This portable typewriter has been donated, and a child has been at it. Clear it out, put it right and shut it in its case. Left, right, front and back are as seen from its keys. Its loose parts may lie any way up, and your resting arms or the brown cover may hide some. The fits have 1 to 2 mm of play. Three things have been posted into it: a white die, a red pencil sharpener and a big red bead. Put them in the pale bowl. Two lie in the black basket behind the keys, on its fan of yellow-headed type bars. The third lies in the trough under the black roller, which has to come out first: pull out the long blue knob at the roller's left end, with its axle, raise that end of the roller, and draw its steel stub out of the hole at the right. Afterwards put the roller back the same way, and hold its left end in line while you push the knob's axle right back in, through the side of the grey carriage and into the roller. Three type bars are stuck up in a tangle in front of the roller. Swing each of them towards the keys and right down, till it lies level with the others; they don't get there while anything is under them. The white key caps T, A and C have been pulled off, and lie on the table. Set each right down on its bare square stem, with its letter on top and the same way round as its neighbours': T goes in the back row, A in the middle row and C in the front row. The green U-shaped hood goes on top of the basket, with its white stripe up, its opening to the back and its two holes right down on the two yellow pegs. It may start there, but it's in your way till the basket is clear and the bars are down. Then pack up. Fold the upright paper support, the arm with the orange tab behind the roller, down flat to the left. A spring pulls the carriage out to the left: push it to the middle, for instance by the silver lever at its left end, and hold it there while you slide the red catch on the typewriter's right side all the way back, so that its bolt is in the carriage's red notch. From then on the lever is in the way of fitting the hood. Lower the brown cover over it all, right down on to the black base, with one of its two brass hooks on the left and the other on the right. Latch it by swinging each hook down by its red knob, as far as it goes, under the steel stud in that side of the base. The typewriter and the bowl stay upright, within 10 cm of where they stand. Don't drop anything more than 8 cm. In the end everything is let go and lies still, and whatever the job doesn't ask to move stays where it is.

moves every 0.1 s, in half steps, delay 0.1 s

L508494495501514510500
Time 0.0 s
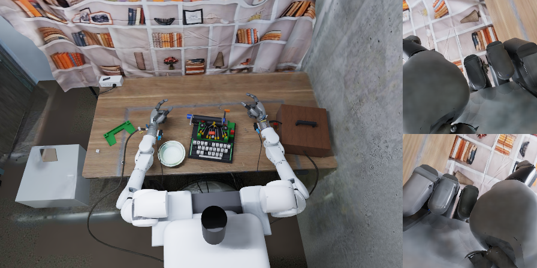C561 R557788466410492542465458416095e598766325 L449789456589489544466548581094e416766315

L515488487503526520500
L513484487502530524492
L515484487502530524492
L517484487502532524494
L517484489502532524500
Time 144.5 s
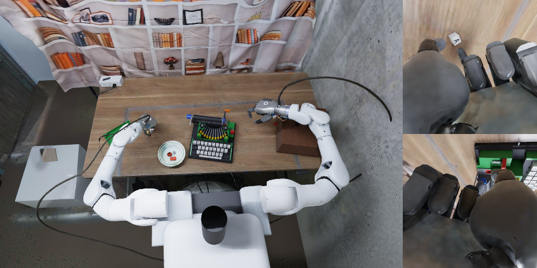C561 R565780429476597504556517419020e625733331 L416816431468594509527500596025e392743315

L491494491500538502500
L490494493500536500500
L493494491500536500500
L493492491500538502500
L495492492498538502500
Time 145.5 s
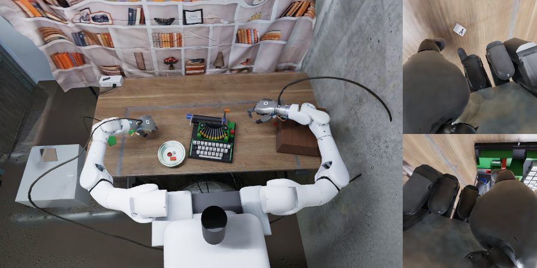C561 R565780429476597504556517419020e625733331 L415813428476594524571500571025e391734329

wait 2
L498514524
L499524542500502500500
L503522546
L502514536
L500516522500500500500
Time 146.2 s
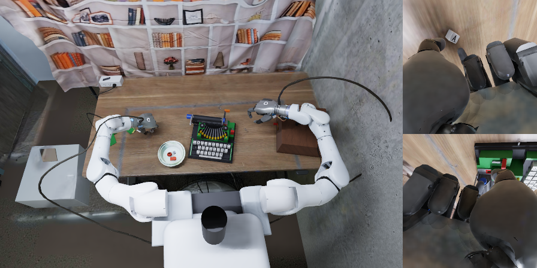C561 R565780429476597504556517419020e625733331 L415818435476594524572500570025e396735336

L499522514
L499522508
L500518506
L500512504
L500512502
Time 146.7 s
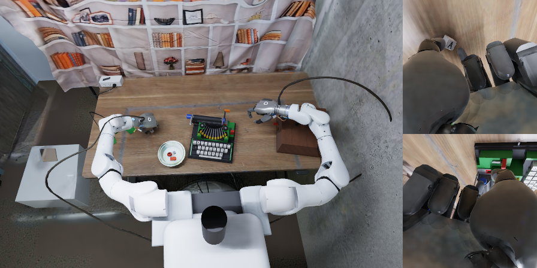C561 R565780429476597504556517419020e625733331 L415823438476594525572500570026e399735341

L500514502
L500516500
L500512500
L498506500
hold
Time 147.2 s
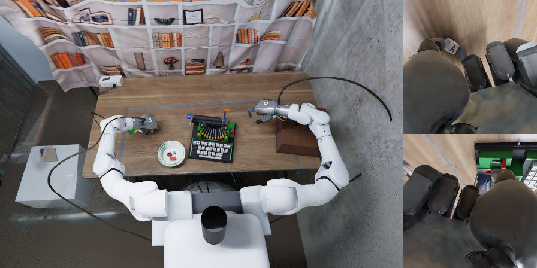C561 R565780429476597504556517419020e625733331 L415826438476594524572500570026e400736342

L500500500500502500482
L500500500500502500482
L500500500500500500494
hold
hold
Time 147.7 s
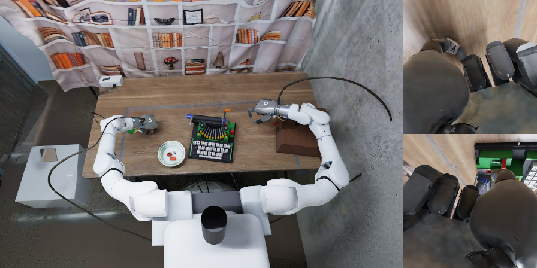C561 R565780429476597504556517419020e625733331 L415826438476594525572500569014e400735342

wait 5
L502468498
L506436498500504500500
L522412494502516500500
L539406487502524498500
L555412482502530498500
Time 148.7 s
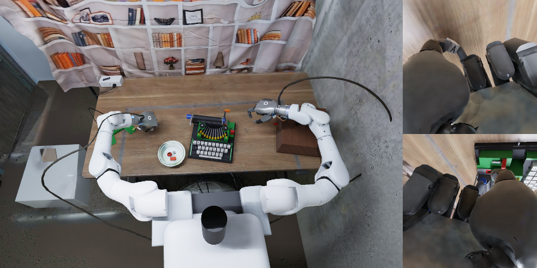C561 R565780429476597504556517419020e625733331 L419812435479594526578500562014e396732340

L562422478502532498500
L566450472500528500500
L564472470500524500500
L556486474500520500500e494480504
L558492472500520500500e494478504
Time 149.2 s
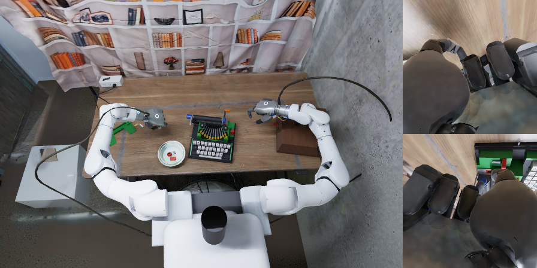C561 R565780429476597504556517419020e625733331 L435799429488594531590498543014e394727340

L558500470500522502500
L564502466498522500500
L568500467498522500500
L570500469500522500500
L568500469500522500500
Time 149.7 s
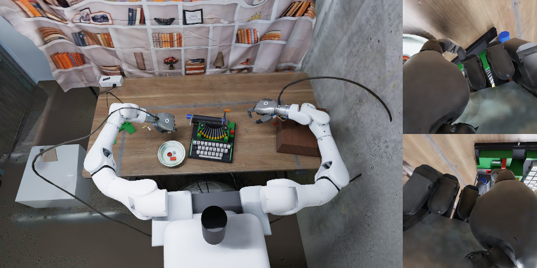C561 R565780429476597504556517419020e625733331 L450799421493594532596498526014e395725342

L568502467500522498500e505488514
L568500467500522498500e507484519
L562502468498522502500
L564506468498522502500
L570506469500522498500
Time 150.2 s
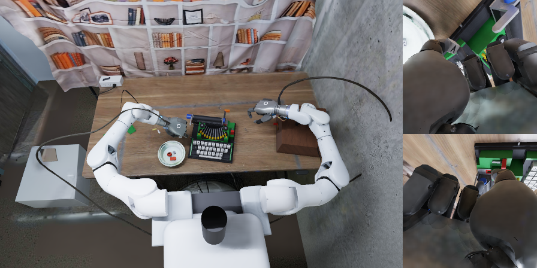C561 R565780429476597504556517419020e625733331 L467800414499594533600498508014e397725346

L562508468500520498500
L540504479500512500500e509490517
L531508484498510500500e509486517
L525514490500512502500
L527514486500512500500
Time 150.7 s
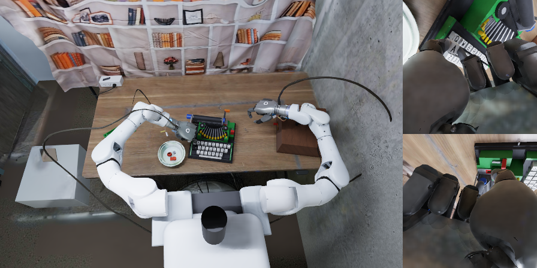C561 R565780429476597504556517419020e625733331 L478802409504595532600497495014e401725349

L523510488500508500500
L519508491500506500500
L517506491500506500500
L515506493498506500500e507488513
L515506493e507486513
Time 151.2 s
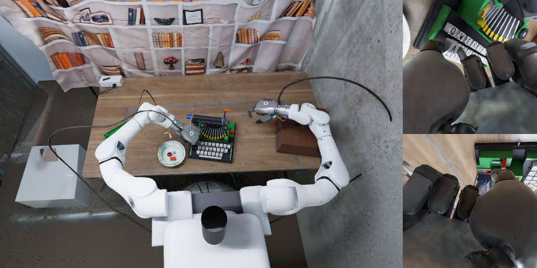C561 R565780429476597504556517419020e625733331 L482804406507595532599496490014e403725351

L512506495500506502500
L510508495
L508502497
hold
hold
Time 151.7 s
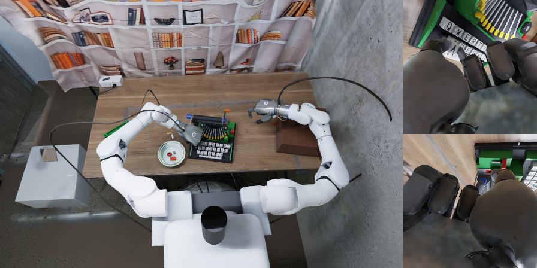C561 R565780429476597504556517419020e625733331 L484805406507595532599497487014e404724353

hold
L500520500
L500536500
L500538496
L500530494498502498500
L500522498
L500520498
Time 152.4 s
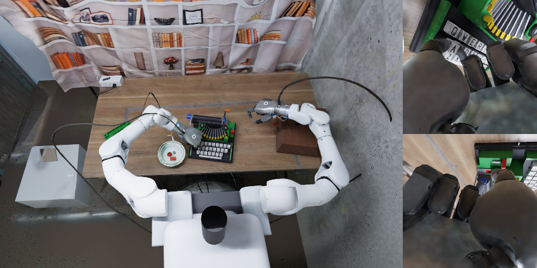C561 R565780429476597504556517419020e625733331 L484811406508594532599497486014e405726353

L502512498
L498510496
L498506500500498502511
L498504500500498502511
L498502500500500500505
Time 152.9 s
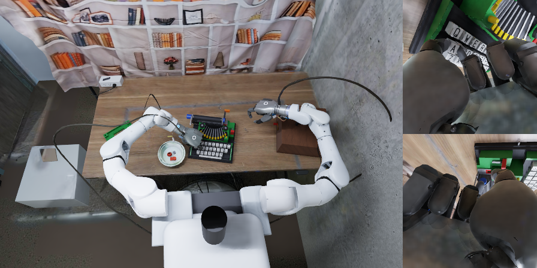C561 R565780429476597504556517419020e625733331 L484813406507595532599497487019e406727353

hold
hold
hold
L498488500
L498476498
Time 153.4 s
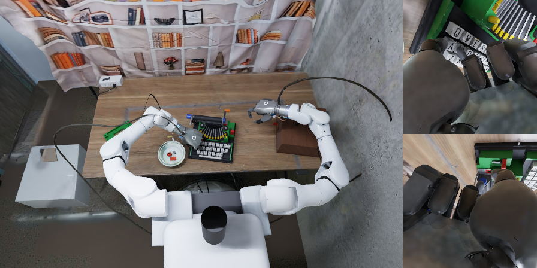C561 R565780429476597504556517419020e625733331 L484813405508595531599496487020e405727352

L489470487
L481468479
L480478477500500500505
L489486483500502500505
L493492487
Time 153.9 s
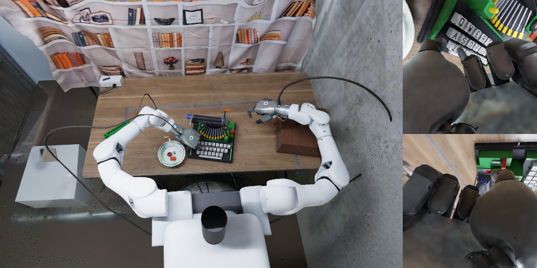C561 R565780429476597504556517419020e625733331 L481807401508595531599496487023e400724349

L493492487
L493490487
L493492489
L495494490
L496496494
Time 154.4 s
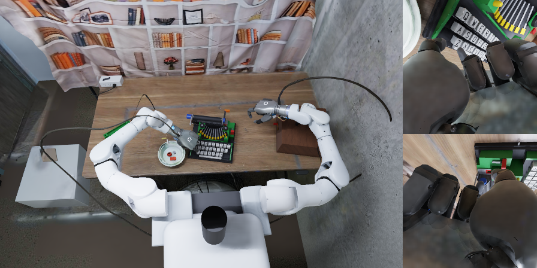C561 R565780429476597504556517419020e625733331 L479805399508595531599497486024e398723347

Le494490500
hold
hold
hold
hold
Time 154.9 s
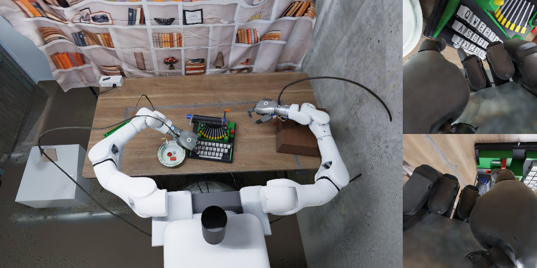C561 R565780429476597504556517419020e625733331 L479805398508595531599496486024e396722346

hold
L473502508496484500500
L447504516492468499500
L426510525492460499505
L428508525492462499505
L428508523490462499505
L430508523490462499500
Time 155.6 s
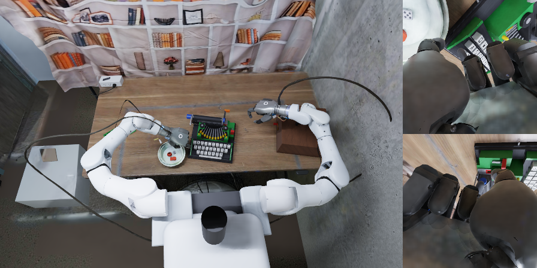C561 R565780429476597504556517419020e625733331 L464806403501597525598495517028e391721339

L428510523490460499505
L430508523490460499500
L428508523492462499500
L428508523492462497500
L428510521492462497505
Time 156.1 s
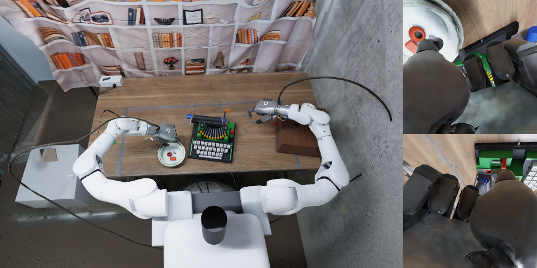C561 R565780429476597504556517419020e625733331 L447807408496599516587496550032e387720331

L428510521490462497505
L431510519490462495505
L430510521492460495500
L429512517492460495500
L429514515492462495500
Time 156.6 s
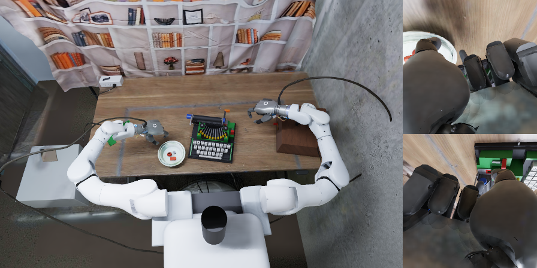C561 R565780429476597504556517419020e625733331 L431808414497600507564496577038e384719325

L431514515492462493500
L431514517494462494500
L429514515494462494500e496510476
L431514515494462494500e498512478
L431510517497462492500
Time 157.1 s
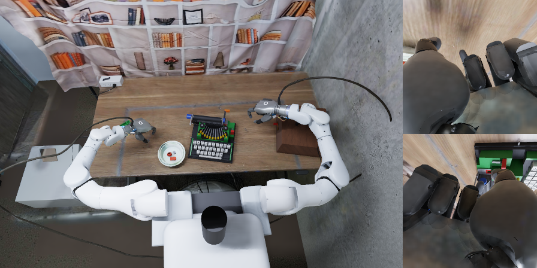C561 R565780429476597504556517419020e625733331 L415810419503600502535497594038e382719320

L431510517497462492500
L429510517496462494500
L431512515496462494500
L431512515497462492500
L431514513499462492500
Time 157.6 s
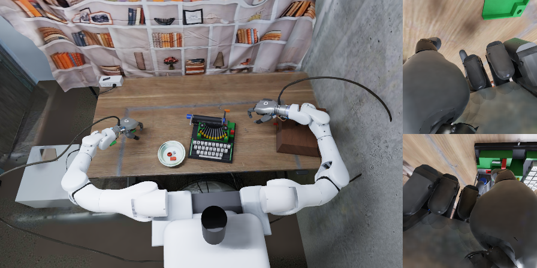C561 R565780429476597504556517419020e625733331 L398811425510599502501497600038e382719316

L431514515501462492500
L433514513501464492500
L433514513501464492500
L431512515501462492500
L437510514501466492500
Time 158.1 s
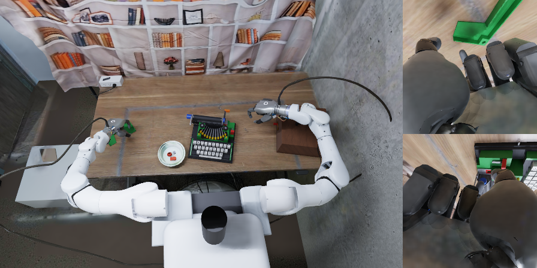C561 R565780429476597504556517419020e625733331 L381813430517598508467498594038e382720314

L447510510500472494500e504520494
L459508511500476494500e504520494
L478504506500486496500
L481502507500490498500
L479502507502488496500
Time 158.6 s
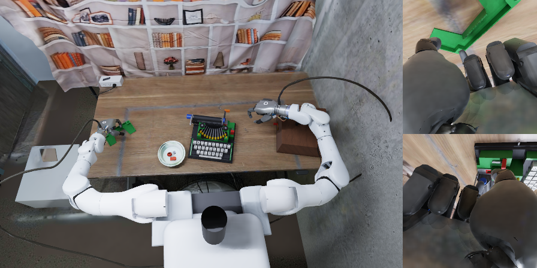C561 R565780429476597504556517419020e625733331 L372814432519597512451499587038e382723313

L479502507502488496500
L482504505500490498500
L486502505500492498500
L486502505500492498500
L486502505500492498500
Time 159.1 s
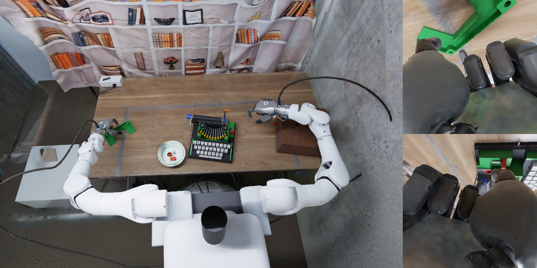C561 R565780429476597504556517419020e625733331 L368814433520597514444500583038e382724313

L488502505500492498500
L492502503
Le502512496
Le502510496
hold
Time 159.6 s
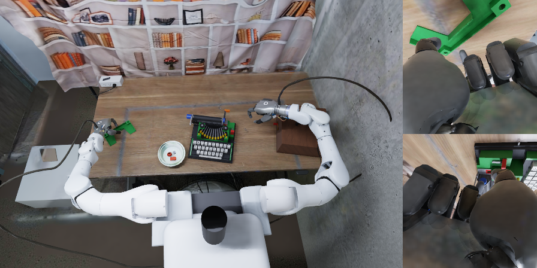C561 R565780429476597504556517419020e625733331 L366815434521597515441500581038e383726314

hold
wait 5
L496516526
L491532549500498500500
L494528554
L492530532502496500500
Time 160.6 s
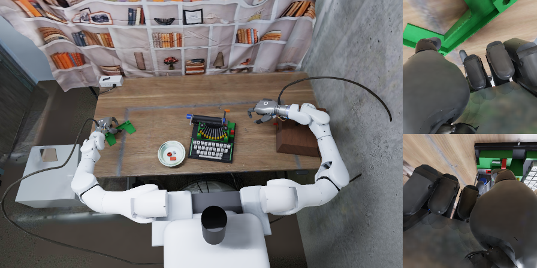C561 R565780429476597504556517419020e625733331 L366820440521597515441500580038e387732320

L491538515
L498540504
L500530500
L496514500
L498506500
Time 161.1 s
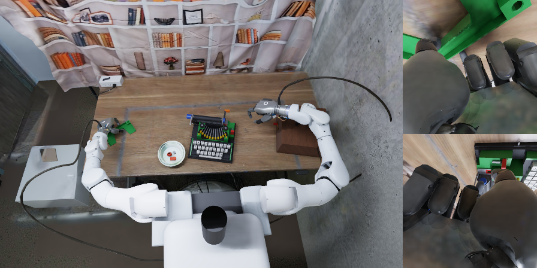C561 R565780429476597504556517419020e625733331 L364827442520597516439500579038e392737326

L500500502500500500480
L502498500500500500480
L502500500500500500493
L502500500500500500494
L500500500500500500494
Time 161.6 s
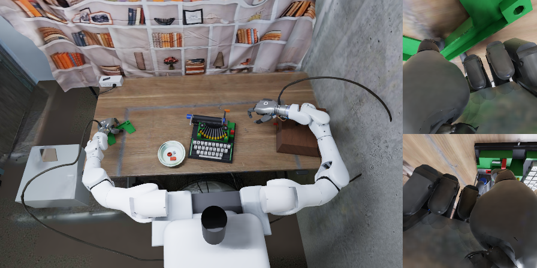C561 R565780429476597504556517419020e625733331 L365827442520597516439500579029e391737326

L500500500500500500494
L500484500500500500504
L500470500
L500450500
L502440502
L502458502
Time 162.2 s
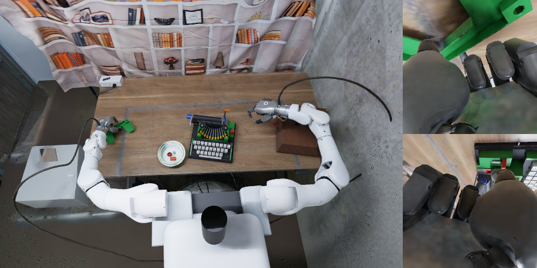C561 R565780429476597504556517419020e625733331 L364819442520597516439500579029e389734323

L504484502
hold
hold
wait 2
L520478495495500492500
L539456491487500485500
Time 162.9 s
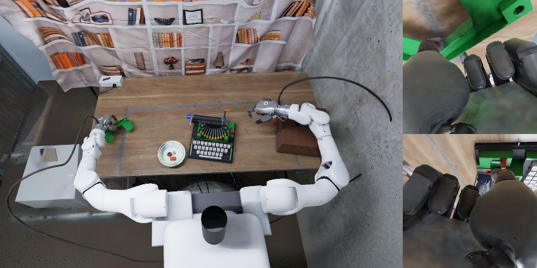C561 R565780429476597504556517419020e625733331 L366817441523596514439503579029e386730321

L549440491487502483500
L536454498493502489500
L536456498493502489500
L543450491489500483500
L549438493487500481500
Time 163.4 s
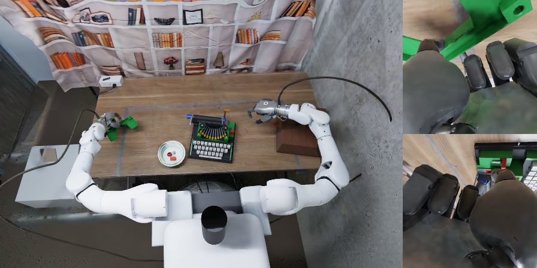C561 R565780429476597504556517419020e625733331 L377806438536593503441521578029e383724318

L530456498493500489500
L534458498493502489500e498496494
L545456489487500483500e498498496
Re496510500 L551450493487500479500
Re496510500 L553452492485502479500
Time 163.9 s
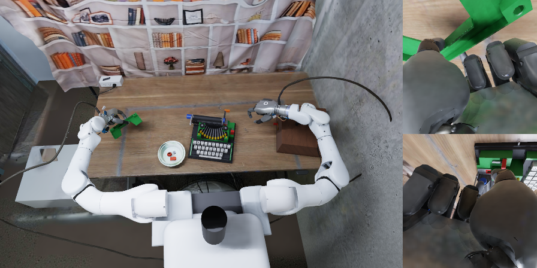C561 R565780429476597504556517419020e625733331 L388795435550587492445538575029e382720316

L553454492483500479500
L548458495489500481500
L551460493487500481500
L555462490482500477500
L548466495487500481500e507516515
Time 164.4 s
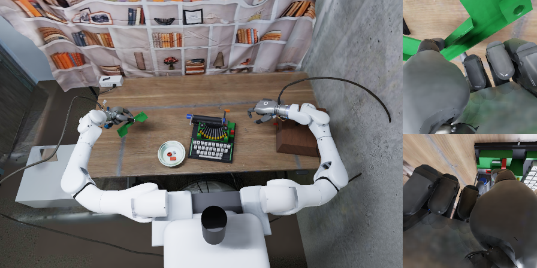C561 R565780430476597504556517419020e624734330 L401786431565573480455559567029e383719319

R473490490510492503508 L542468497489500483500e509518515
R447480480520486505508 L547470491485500479500
R440476474520484507505 L547472493485500479500
R440476474518486507507 L544472495487498481500
R436474476520484507506 L547472491485498479500
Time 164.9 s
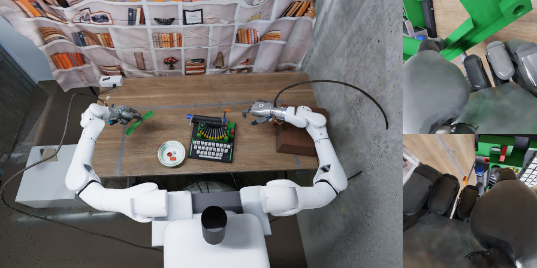C561 R555776426472595514562529427030e624737328 L413780429577558472466574558029e384722323

R438474476520484507500 L549474489485500479500
R438472476519484509506 L547474491485500481500
R434470473521484509506 L549476489483500479500
R436472474519486509500 L549476491483500479500e513512521
R438472474519486511505 L547478491483500481500
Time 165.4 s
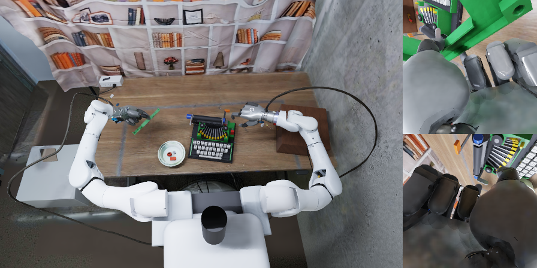C561 R539770420463589526568545443037e621744325 L425774425586537464481587546029e386723327

R436472474519484513505 L549474491485500479500
R438472474519484513500 L549476491485500479500
R438472476519486513500 L547480491485500479500
R434470475517486515500 L549480489483500479500
R434472473517486515500 L549482487483500481500
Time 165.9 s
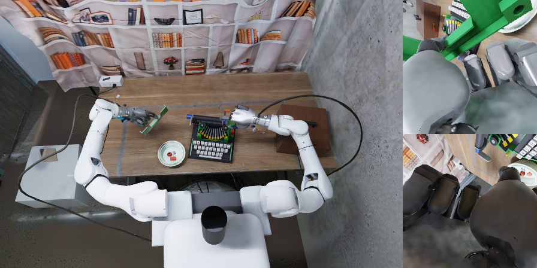C561 R524764414450579535568561460041e615752325 L438768423591515461498594533029e389725331

R434472473515486515500 L549482489483500481500e505496512
R432472471515486517500 L551484487485500479500e503496510
R432472471515486517500 L547488487485500481500
R457482479507490511500e490508503 L527496492489500491500
R457482481507492513500e492506505 L531494492489502489500
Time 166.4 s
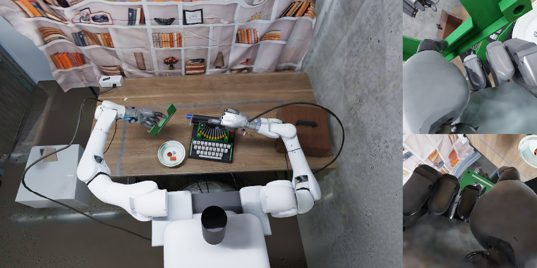C561 R509758408436567538563573475041e607759325 L449764420592495460514597520029e390726334

R443478480511490515500 L541488489487500483500
R428474467511486519500 L551486487485500479500
R451480479507490513500 L531494492491500489500
R453482483507492513500 L535490492489500487500e504500506
R441480482509490517500 L545484489485500481500e506504506
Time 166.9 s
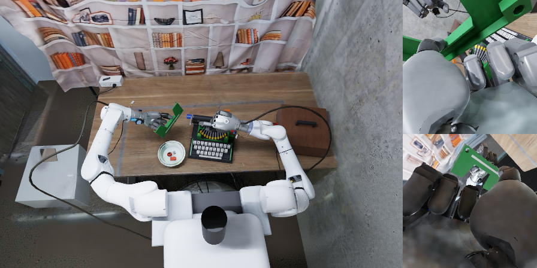C561 R497754405426556538555582486041e601763327 L459760418590478462528595510029e392729335

R432478473509488519500 L549490485483502481500
R443490486505492512500 L551490485483500481500
R456500497502496506500 L547492487485500483500
R466504502502498504500 L539492489487500485500
R472502502 L533490490489500487500
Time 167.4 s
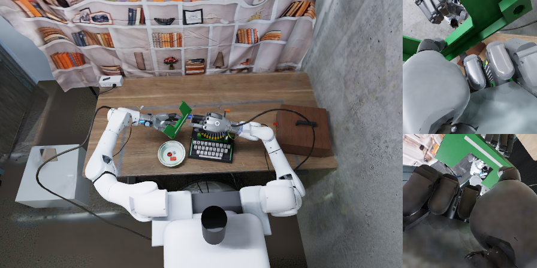C561 R485752402419547536548587493041e594766329 L471757414584459466543590497029e394732336

R476506504 L516496495494500494500
R480508505 L506500498
R482508505
R484504503 Le496488502
R486504503 Le496488502
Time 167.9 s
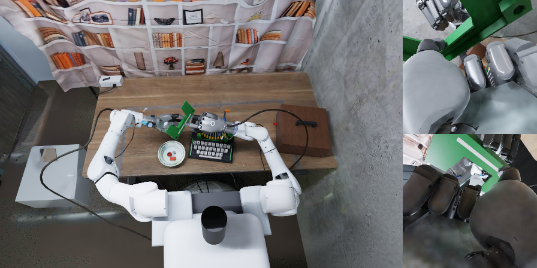C561 R480754403419547536548588494041e591767331 L473756414583455467547588495029e395734336

R486506505
R486506505
R490502501
R494500500
hold
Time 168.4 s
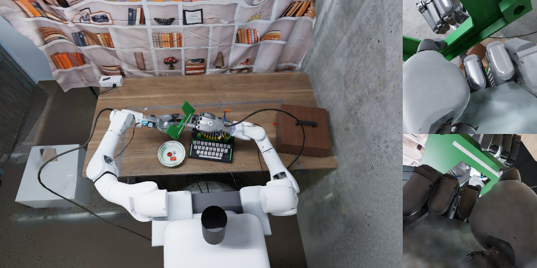C561 R478755404419547536548588494041e589767332 L473757413583455467546589495028e395733336

hold
hold
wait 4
R489506513500496502500
R478514529
R474518526
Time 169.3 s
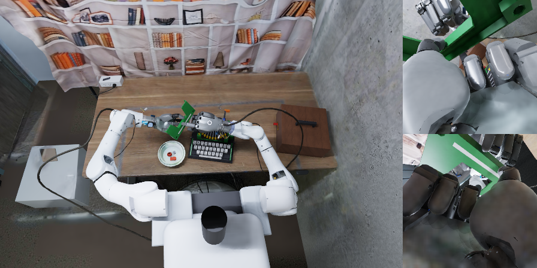C561 R476756407418545535547588495041e588767334 L473757414583455467546589495028e395733336

R475516516500498500500
R483510507
R492504503
R498502502500500500477
R500500500500500500477
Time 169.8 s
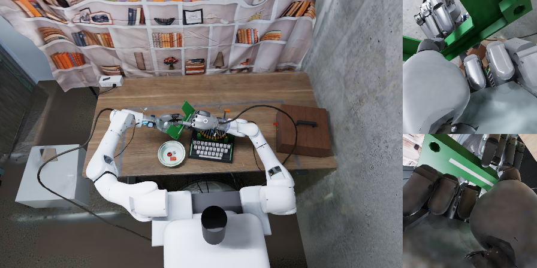C561 R472758409418546534547588495030e585766338 L473757414583455467546589495028e395733336

R500498500500500500492
R500498500500500500493
R500498500500500500493
R500498500500500500493
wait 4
L500500500500500500518
L500500500500500500518
